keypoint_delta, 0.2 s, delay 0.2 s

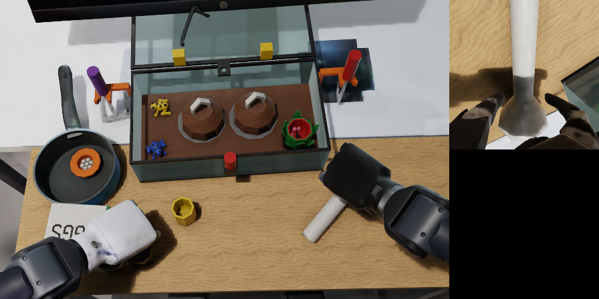R 183 811 278, 20 95 25, -75 -2 66, 45, tips 17 87 173, 17 147 187, 0 93 117, -19 97 120, -36 103 117. L -178 831 181, 0 100 -1, 77 0 64, 36, tips -4 91 164, -3 146 176, 10 97 112, 24 100 112, 41 104 109. Camera 874, -3 91 40, 100 4 0

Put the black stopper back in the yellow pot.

R500500500505500496495500504t500500500i500500500m500500500 L520446517472500477527500525
